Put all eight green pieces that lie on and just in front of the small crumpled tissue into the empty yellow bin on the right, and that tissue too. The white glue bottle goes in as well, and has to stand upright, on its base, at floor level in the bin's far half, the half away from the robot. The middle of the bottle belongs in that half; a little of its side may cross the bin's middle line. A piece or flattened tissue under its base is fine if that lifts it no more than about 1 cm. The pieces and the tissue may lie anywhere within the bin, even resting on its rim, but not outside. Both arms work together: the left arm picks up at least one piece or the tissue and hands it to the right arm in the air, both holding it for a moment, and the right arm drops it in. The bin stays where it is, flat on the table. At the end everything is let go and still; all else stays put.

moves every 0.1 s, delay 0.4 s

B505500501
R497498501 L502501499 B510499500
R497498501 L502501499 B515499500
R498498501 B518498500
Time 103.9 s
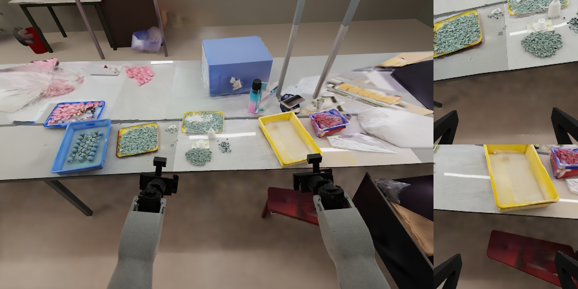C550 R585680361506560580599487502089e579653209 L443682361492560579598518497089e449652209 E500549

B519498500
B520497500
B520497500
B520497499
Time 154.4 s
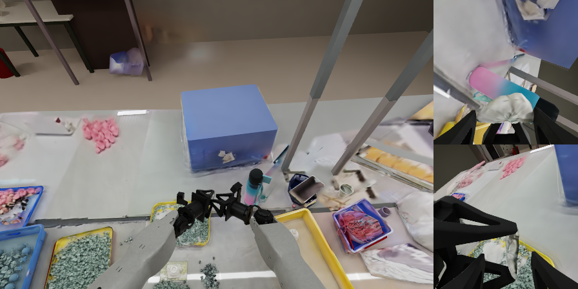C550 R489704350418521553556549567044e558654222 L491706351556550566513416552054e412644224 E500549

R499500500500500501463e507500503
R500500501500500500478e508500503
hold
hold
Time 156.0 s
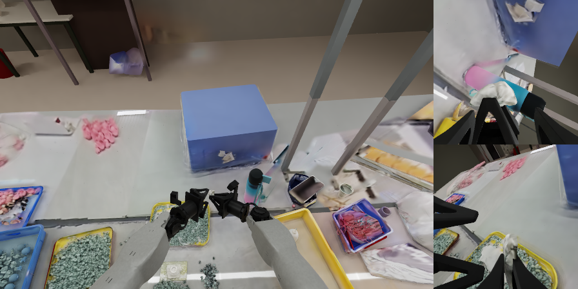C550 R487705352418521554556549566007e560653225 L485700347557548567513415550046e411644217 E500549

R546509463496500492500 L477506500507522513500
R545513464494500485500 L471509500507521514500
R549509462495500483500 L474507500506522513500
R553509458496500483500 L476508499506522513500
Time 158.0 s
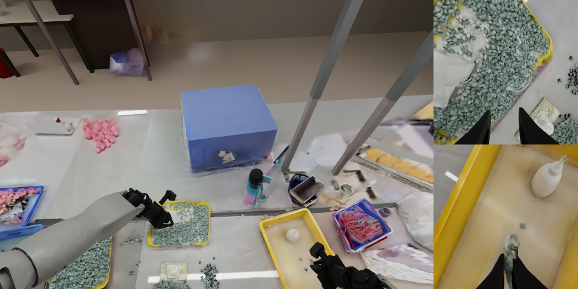C550 R582718291469586541579499561007e626627173 L447721332541591497564469430026e386612251 E500549

R502512499 L472510497506519509500
R500508500 L460517492505516508500
R499504498500500500534 L448523485505516510500
R498502498500500500534 L440527480505518512500
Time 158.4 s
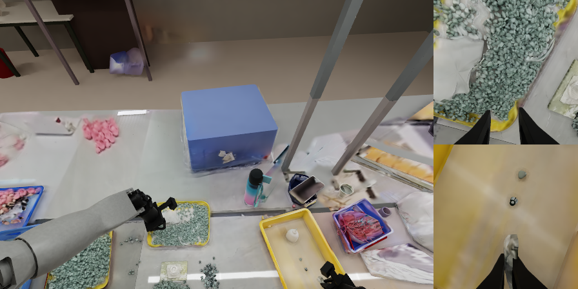C550 R594737280471588538579500561007e627627172 L439725330523597495543485411026e385608255 E500549

R497501499500500501521 L457520486504515510500
R497501498 L474513492503511507500
R498501498 L488508498502506503500
R498501498 L497505501e503507494
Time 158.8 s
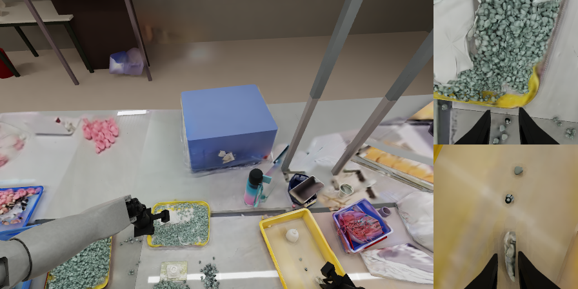C550 R592741278471587540580499560028e621629169 L422734326509600498516497401026e380607255 E500549

R499501499 L499505502e504509494
L498509496
L499513488
L500511492
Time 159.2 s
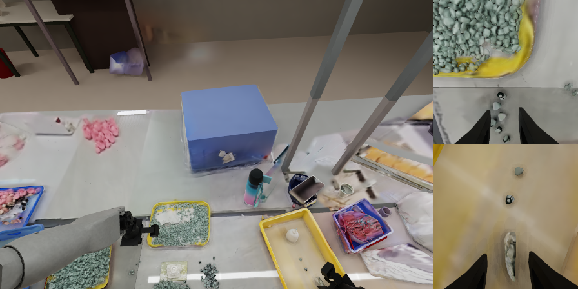C550 R594739281470587539579499561040e626628173 L413737322500600501504501400026e382605253 E500549

L501509498
L501509500
L502508500
L503508499
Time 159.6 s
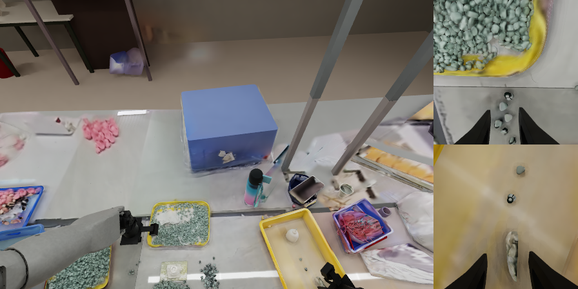C550 R594739281470587539579500561040e626628173 L412740322500600501505501400026e383607252 E500549

L502505498
L502503499
L501501499
hold
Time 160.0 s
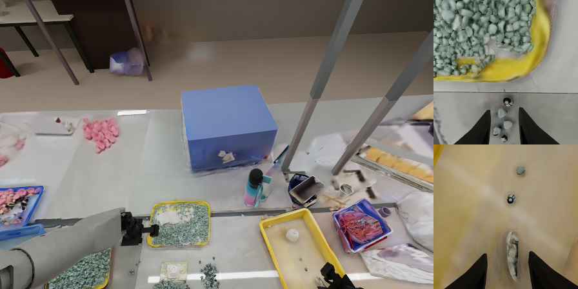C550 R594739281470587539579500561040e626628173 L411742323500600501504501400026e385609252 E500549

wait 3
R500490500 L501502499
R500480500 L501504498
R502461502 L501505498
R507450499 L501505498
R522448503504497503500 L500505499
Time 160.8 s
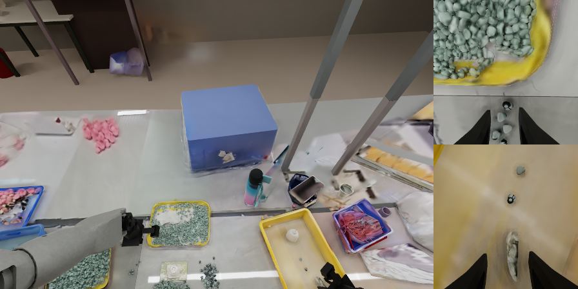C550 R594739281470587539579500561040e626627172 L412743323500600501504501400026e386609253 E500549

R533452507508495506500 L500505499
R545460508509495506506 L500504499
R545464508508495506506 L500503499
R535474506506496505500 L500503499
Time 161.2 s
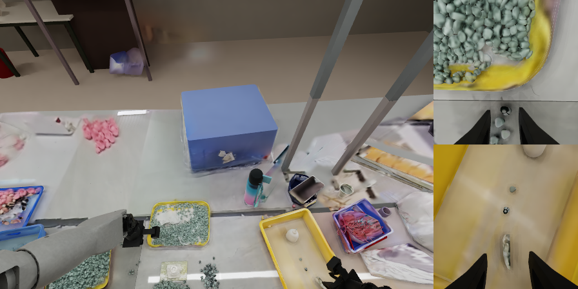C550 R595722283468585541579501561040e631621169 L412745322500600501504501400026e386610253 E500549

R527482503504498504500 L500503500
R516489500503498503500 L500503499
R511493499 L501503499
R507496498500499501500e495502496 L501503498500500500480
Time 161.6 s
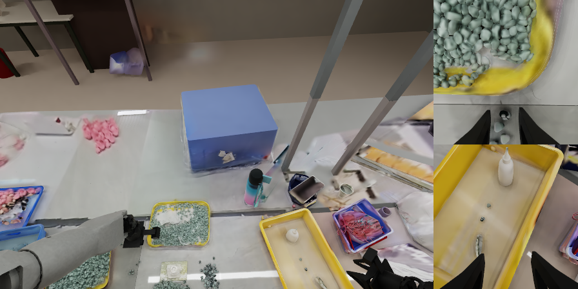C550 R611705289457575550575500566045e641611167 L412746322500600501504501400026e387611253 E500549

R505496499e493505495 L501503497500500500480
R504499501 L501502497499500500491
R499502498 L500501497
L500501498
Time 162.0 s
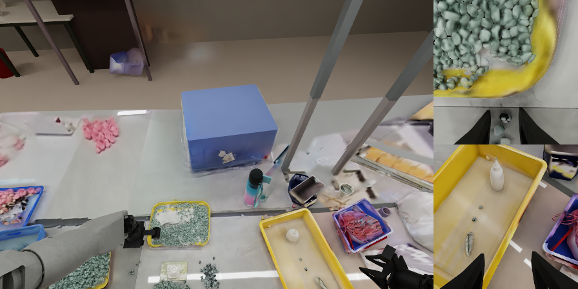C550 R618700290453572551573500568045e644608167 L412747322500600502504502400021e388612253 E500549

hold
L500501498
hold
hold
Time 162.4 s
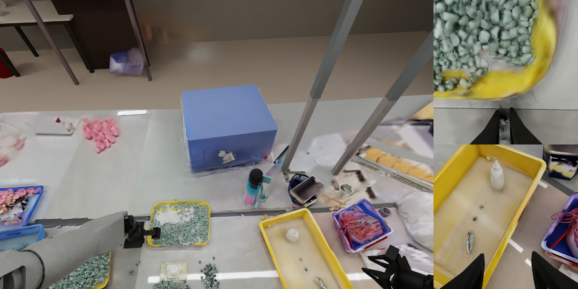C550 R619699290452571551573501568045e643608166 L412748322500600502505502400009e388612253 E500549

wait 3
L497497501
L495493503
L495482502
L497473502
L506463491502498500500
L517457479502497499500
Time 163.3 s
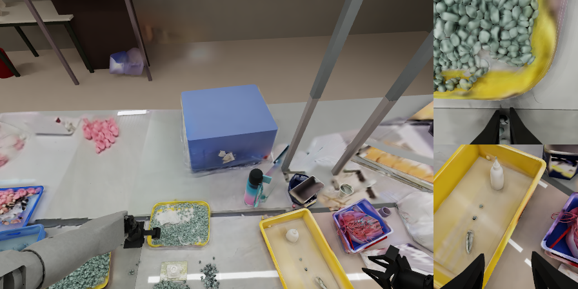C550 R619699290452572551573500568045e643608166 L412748322500600501504501400009e387611253 E500549

L536466468501497497500
L545478466501497498500
L560489478502495496500
L571492491502494494500e513521494
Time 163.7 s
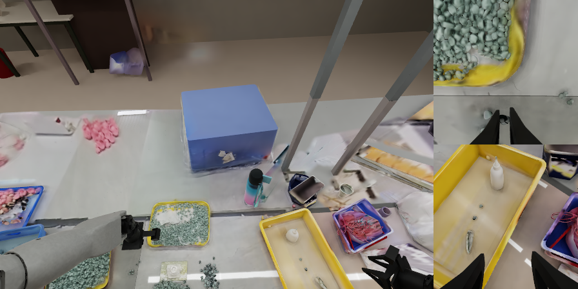C550 R619699290452572551573500568045e643608166 L415738317500600500505500400009e382607250 E500549

L575492504502494494500e521528500
L575493507502494494500
L575495503501494494500
L574494504502494494500
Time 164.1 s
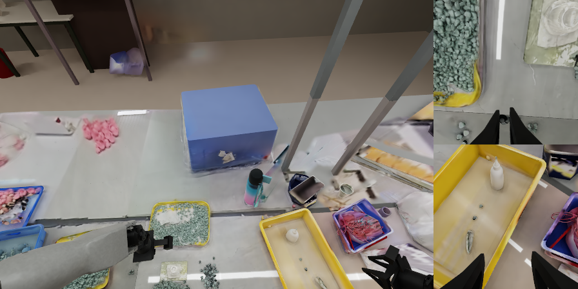C550 R619699290452572551573500568045e643608166 L434730307504600502512501401009e378605244 E500549

L574494503502494495500
L574494502502494495500
L575494498501494494500
L575493495501494494500
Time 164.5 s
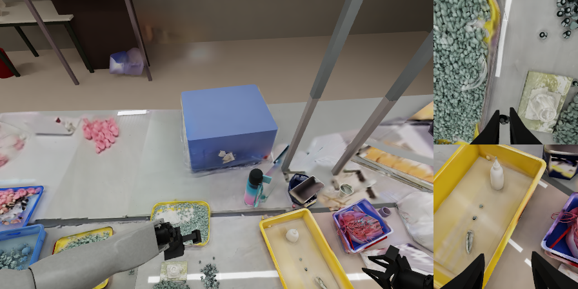C550 R619699290452572551573500568045e643608166 L462728310511599506522503403009e388616246 E500549

L573494491501494494500
L573495489501494495500
L573496485501495495500
L571494486501496495500e537509520
